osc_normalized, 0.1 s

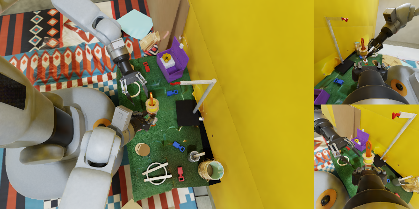R 441 -31 151, 51 43 -74, 75 -64 15, 28. L 407 31 163, 24 -85 -46, -95 -30 5, 63. Camera 422 -247 848, 7 34 -94, 98 -19 0

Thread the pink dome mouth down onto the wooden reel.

[0.000, 0.000, 0.000, 0.000, 0.000, 0.000, 0.71, -0.053, -0.010, -0.123, 0.043, -0.007, -0.052, -0.29]
